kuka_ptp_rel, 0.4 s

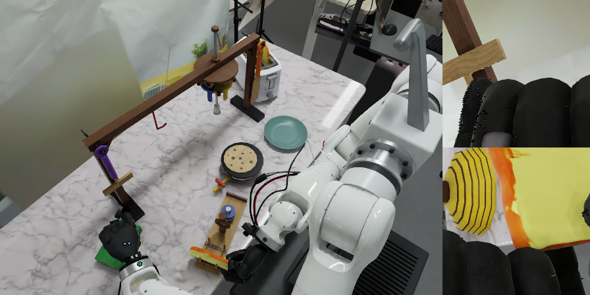R joints -71 -98 4 -80 -155 -29 3, 202 325 72, 51 15 -85, 24 -97 -2, 23, tips 20 -139 206, 31 -154 192, 12 -122 113, 25 -126 115, 25 -115 98. L joints 106 -33 -97 -79 65 -22 37, 474 449 199, 47 -42 -78, 85 -3 53, 48, tips -25 136 196, -14 191 200, -8 130 109, -4 126 98, 9 126 85. Camera 41 551 1052, 36 -46 -81, -79 -61 0

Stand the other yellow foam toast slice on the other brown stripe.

R: PTP_REL {A1 -1.54, A2 5.24, A3 5.17, A4 -15.91, A5 4.50, A6 -10.07, A7 2.84}
R: GRIP(26.0)
L: GRIP(47.4)
